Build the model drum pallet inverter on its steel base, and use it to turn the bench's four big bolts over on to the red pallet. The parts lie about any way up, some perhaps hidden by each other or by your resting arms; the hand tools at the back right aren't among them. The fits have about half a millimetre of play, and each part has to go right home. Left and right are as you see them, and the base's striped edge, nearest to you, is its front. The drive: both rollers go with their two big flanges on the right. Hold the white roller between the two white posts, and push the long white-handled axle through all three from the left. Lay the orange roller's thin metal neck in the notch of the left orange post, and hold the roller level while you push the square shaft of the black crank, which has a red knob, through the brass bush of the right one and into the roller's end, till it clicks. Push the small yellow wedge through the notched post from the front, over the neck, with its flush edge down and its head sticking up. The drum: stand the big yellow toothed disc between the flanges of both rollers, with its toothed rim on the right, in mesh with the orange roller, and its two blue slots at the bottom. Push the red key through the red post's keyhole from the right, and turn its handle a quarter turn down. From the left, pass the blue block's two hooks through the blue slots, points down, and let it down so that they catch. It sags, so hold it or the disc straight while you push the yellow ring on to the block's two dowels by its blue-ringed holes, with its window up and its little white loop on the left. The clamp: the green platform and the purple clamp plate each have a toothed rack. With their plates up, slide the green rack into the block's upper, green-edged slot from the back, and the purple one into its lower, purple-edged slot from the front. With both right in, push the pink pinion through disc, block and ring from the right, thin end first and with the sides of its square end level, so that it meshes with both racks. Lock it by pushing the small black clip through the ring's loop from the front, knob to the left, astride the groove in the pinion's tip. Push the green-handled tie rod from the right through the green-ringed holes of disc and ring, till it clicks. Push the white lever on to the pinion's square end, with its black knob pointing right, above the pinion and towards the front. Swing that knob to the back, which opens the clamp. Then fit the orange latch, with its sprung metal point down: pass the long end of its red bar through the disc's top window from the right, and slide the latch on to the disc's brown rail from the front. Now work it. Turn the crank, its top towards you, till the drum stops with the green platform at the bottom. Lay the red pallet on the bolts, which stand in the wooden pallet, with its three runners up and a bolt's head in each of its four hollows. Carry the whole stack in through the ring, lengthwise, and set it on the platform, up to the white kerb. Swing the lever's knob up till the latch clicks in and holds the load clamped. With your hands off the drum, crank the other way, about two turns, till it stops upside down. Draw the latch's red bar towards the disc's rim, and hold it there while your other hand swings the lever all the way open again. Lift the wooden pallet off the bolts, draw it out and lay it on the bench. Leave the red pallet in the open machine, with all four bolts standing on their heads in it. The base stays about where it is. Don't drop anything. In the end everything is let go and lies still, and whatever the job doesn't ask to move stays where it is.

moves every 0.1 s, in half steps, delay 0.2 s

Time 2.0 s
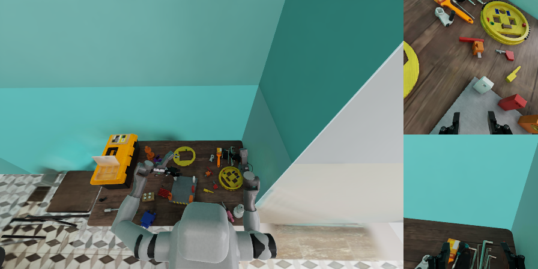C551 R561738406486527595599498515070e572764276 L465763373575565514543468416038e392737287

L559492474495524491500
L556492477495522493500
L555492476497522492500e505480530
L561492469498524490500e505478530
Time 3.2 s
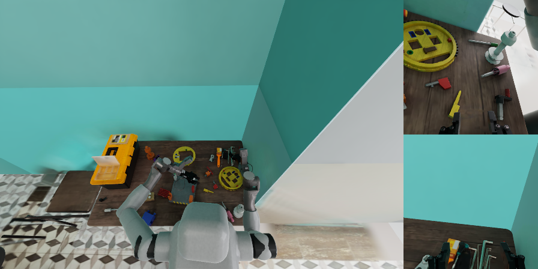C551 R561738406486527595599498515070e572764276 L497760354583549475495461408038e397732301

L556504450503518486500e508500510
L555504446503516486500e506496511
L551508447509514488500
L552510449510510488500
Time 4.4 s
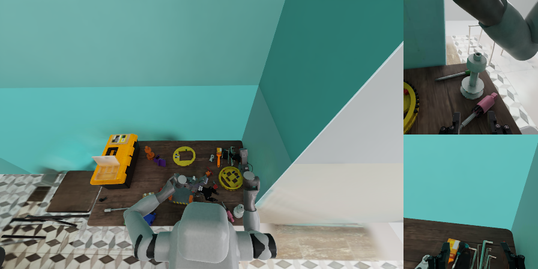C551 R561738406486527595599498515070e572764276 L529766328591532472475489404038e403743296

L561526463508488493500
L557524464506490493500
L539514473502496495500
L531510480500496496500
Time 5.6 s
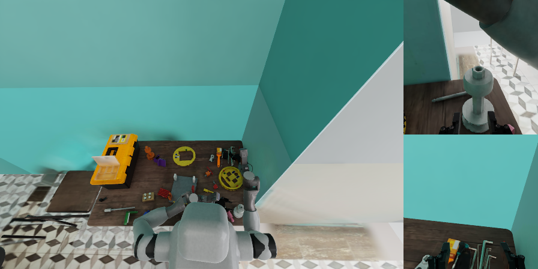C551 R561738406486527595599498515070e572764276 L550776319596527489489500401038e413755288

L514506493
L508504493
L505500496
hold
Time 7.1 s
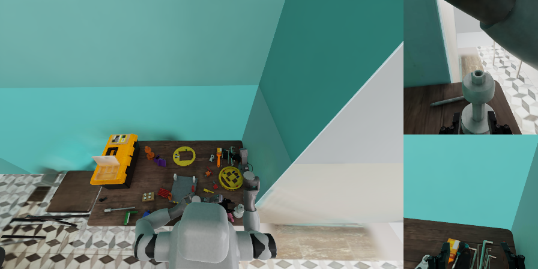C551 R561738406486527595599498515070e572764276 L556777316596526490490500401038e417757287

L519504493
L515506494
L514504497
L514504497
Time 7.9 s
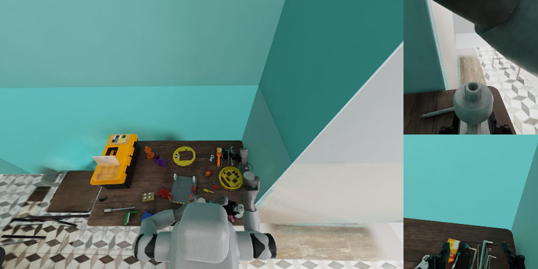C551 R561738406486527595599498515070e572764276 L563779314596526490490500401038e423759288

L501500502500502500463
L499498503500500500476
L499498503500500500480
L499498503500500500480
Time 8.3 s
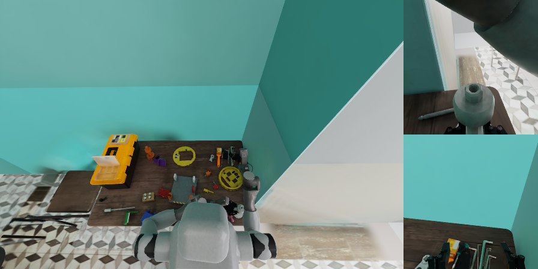C551 R561738406486527595599498515070e572764276 L563780314596526489489500401022e424759288

L499498503500500500480
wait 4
L488474515497498497490
L479448529492496496490
L477442536492494496490
L471452543492492495490
L463464550490492495490
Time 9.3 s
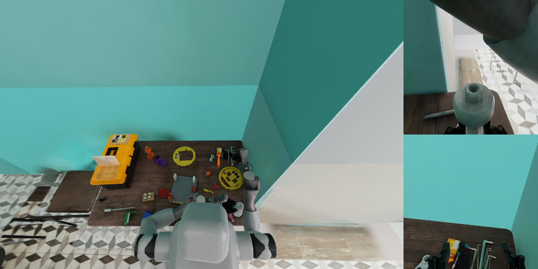C551 R561738406486527595599498515070e572764276 L560772318597524490491494401022e421758289

L457470558488490496490
L457472558487490494490
L456476559487490494490
L456480561487490494490
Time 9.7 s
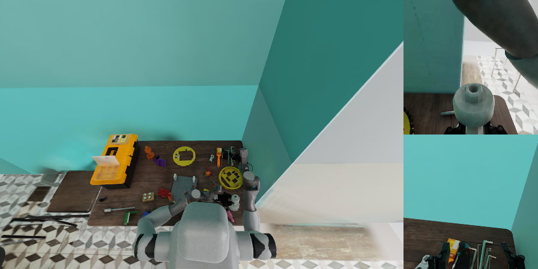C551 R561738406486527595599498515070e572764276 L553766328598519493496485401022e418757289

L455484563487490494490e492502490
L455486563485488495490e494502489
L454486562485488495490
R491492482492498495500 L455488557485490495490
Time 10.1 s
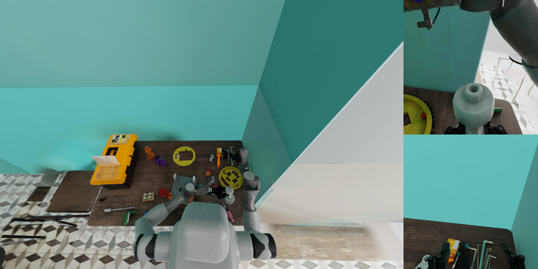C551 R561738406486527595599498515070e573764276 L544762340599514498502475403022e415756288

R481484465485496488500 L454490562485490495490
R475468460487494488500 L453490564485490495490
R461468463490494484466 L453490564485488495490
R452468469499494481466 L453490564487488494490
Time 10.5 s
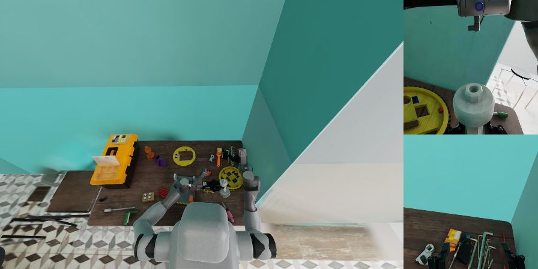C551 R558737400486537592598495517070e574763278 L535759351599510503506463407022e413755288

R463476482498496488478 L471494538492494496490
R466484478491498488495e653422546 L471494538492494496490
R455488470490498484500e666408558 L462490548487492494490
R441494456490498474500e649406563 L453490564485488495490e506500504
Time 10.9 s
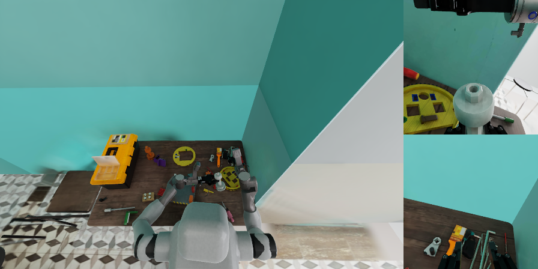C551 R550732396485537592597488520037e580760282 L529758360599507507510455411022e413754289

R435506445488496468500e614414560 L453492562486490497490e507500508
R431522440493494470500e580434543 L456488561485490493490
R430528443501494474500e549456524 L455486563486488492490
R432526455506492483500 L454488562487490494490
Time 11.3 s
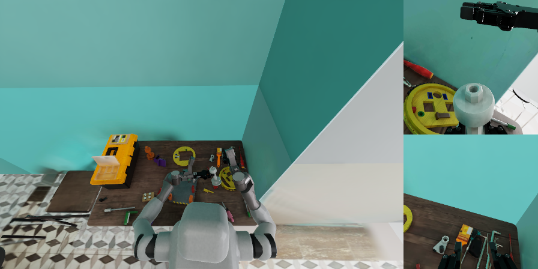C551 R540731390488541590595478522037e594752288 L519757372599505514514445418022e413753291

R438528465508490493500 L456486561485490495490
R442534470509490497500 L456482561485490493490
R447542471509492497500e516490498 L458480560486490492490
R445548471512492498500e514492497 L475486537492494496490
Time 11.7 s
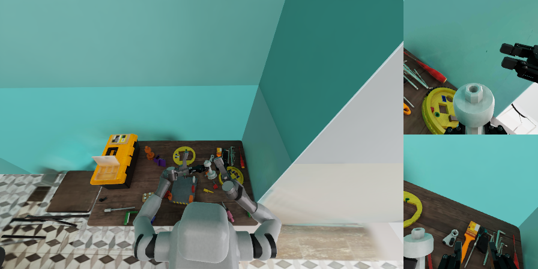C551 R528736383487535593592469525037e599749290 L510754384598502520517436425022e414752294

R451548477514494497500 L492492514
R456552480510494498500 L501496502
R471538485
R478532491503498501500
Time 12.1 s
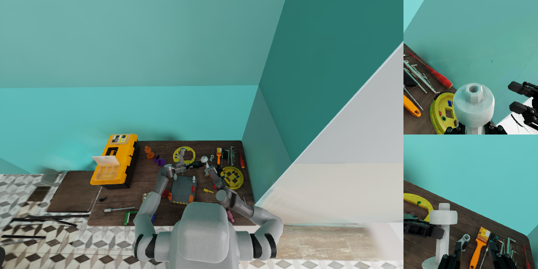C551 R518744378483526595591466525037e600748288 L507753388597502523518433428022e414751296

R479526495507500506500
R479534495506498504500
R483528495
R488522496503500501500
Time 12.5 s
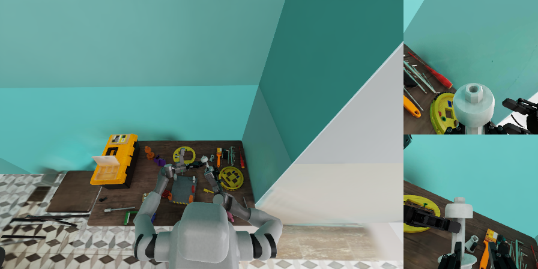C551 R514748377482522596591467525037e599749287 L507753388597502523518433428022e414751296

R488514496
R488518496503500501500
R489514498
R490518497501500502500
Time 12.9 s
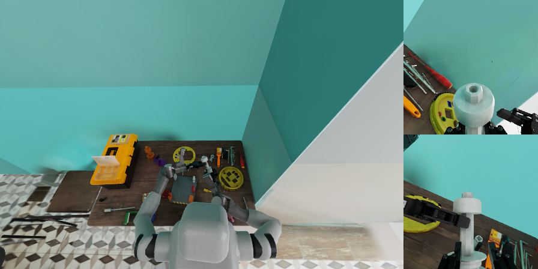C551 R512752377481518596592468524037e598751286 L507753388597502523518433428022e414751296

R493510498
R495508498
hold
hold
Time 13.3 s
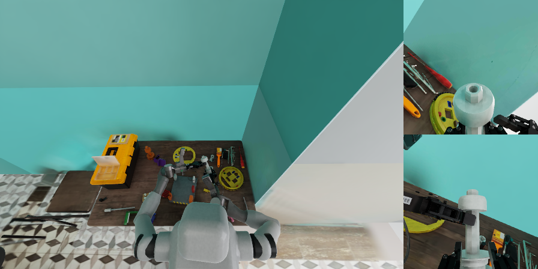C551 R510754377481518597592468524037e597751286 L507753388597502523518433428022e414751296

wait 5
R497504516501502502500
R495508527
R495506532501502502500
R498500529501504504500
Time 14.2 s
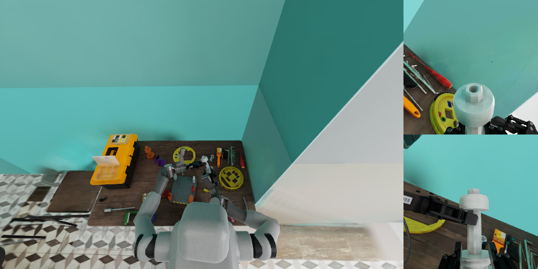C551 R509756379481518597592469524037e596752287 L507753388597502523518433428022e414751296

R499500520
R499500515
R500500517
R498498518
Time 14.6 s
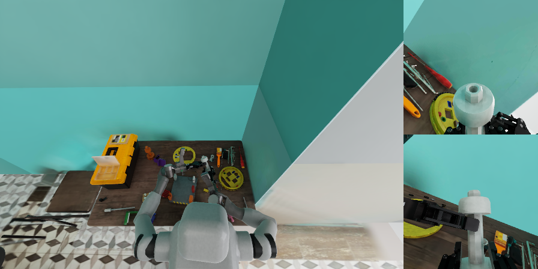C551 R509756383483517597593470522037e593753289 L507753388597502523518433428022e414751296

R498498518
R499498515
R502498510500500500463
R502496506500500500463
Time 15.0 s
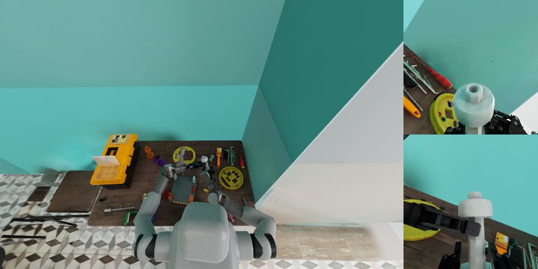C551 R508757385483517597593470522037e592752290 L507753388597502523518433428022e414751296

R499496503500500500477
R499498503500500500478
R499498503500500500478
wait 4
L501500497500500500516
L501500497500500500516
L499500498500500500513
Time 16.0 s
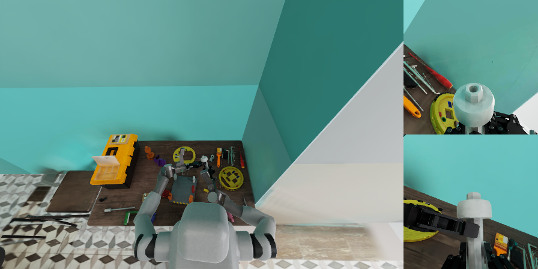C551 R508757386483517597593470522024e592752290 L507753389597502523518433428023e414751296

R503496501 L498506501
R503498501 L498506501
L498506501
L498506501
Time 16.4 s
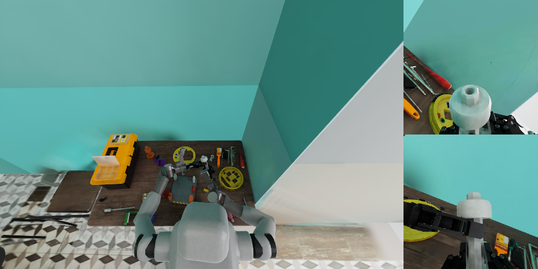C551 R508757386483518597593470522024e592752290 L507752388597501523518433428036e413751295

L481512490
L463518480
L445526471
L439528467
L447524471
L441514490501496508500
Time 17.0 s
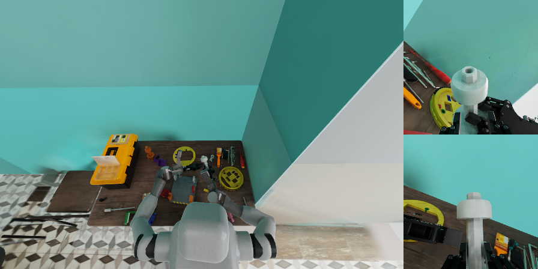C551 R508757386483518597593470522024e592752290 L499756383597501522517433428036e408750290

L431504504505492513500
L423498511506492515500
L424500509503492514500
L422500509502492516500e470482481
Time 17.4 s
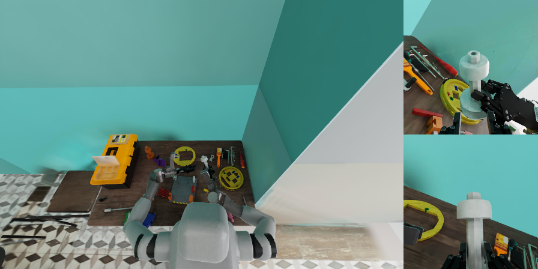C551 R508757386483518597593470522024e592752290 L486757382596507526524436427036e401748285

L422500509502492516500
R474506505499492496490 L423496511503490514500
R448512510495484493490 L422500509504492516500
R434514512492478490490 L422500509504492516500
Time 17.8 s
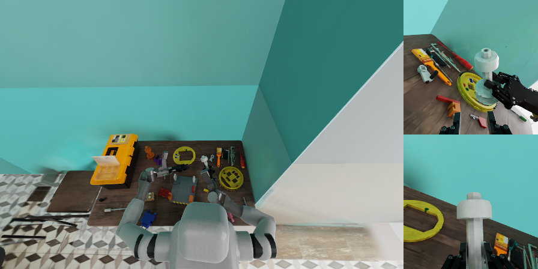C551 R507757387481518597592470523024e591752292 L471756384593516532535441428036e395743282

R435510509491480488490 L423498511504492516500
R436508506491482488490 L421500510504492516500
R433506503490482489490 L421500510504490516500
R441506501488484490490 L421498512504490516500
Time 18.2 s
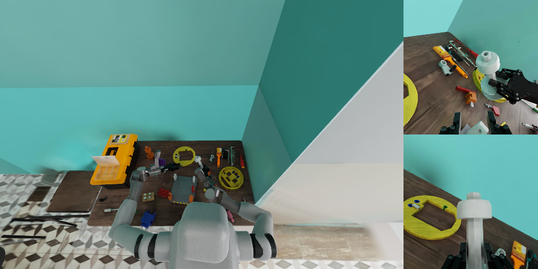C551 R494760389470526592585465538024e587750298 L456756386590525536544447428036e389738279

R445504497488486490490 L423500511504492516500
R447504494487484488490 L421498512503492514500
R452502492485484488490 L419494513504490516500e486482490
R460500491486486490490e474492522 L419494513504490516500e488482490
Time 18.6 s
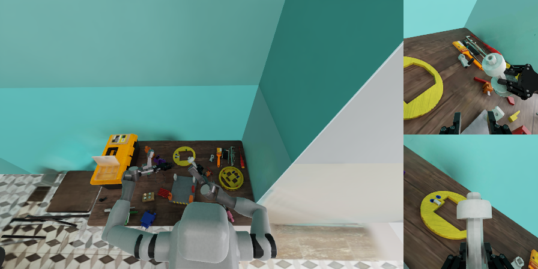C551 R483762388462538585577462551024e582748304 L442756387585533542553453429036e384733277

R462500490486486492490e476490522 L422496509503492514500
R469500490486486492490 L421500510504492516500
R473498491486486490490 L421494512506490515500
R475498490484486491490 L421494512504490516500
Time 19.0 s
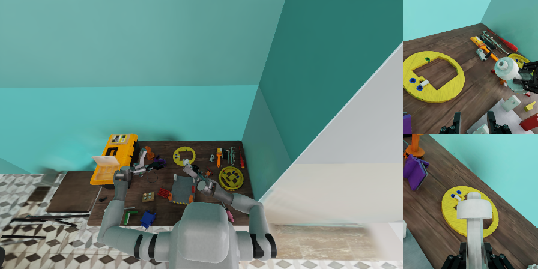C551 R476763386457549576569463563024e578745309 L426755389578540547562461431036e382729276

R474496488482482492490 L451496507502494510500
R476496487479478491490e498444548 L482496504
R479494489479478489490e502432552
R486496490480478486490
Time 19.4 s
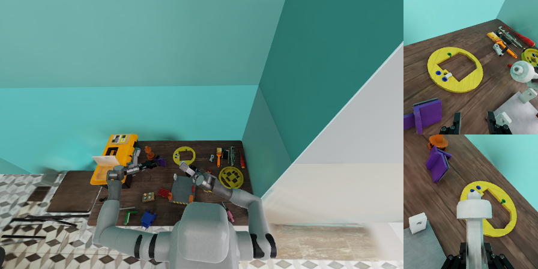C551 R470764382451562561557470576024e576738316 L417755391573545551567467434036e380725275

R488496491481476488490
R487498488481476488490
R490500491481478488490
R491500488479476489490e490408538
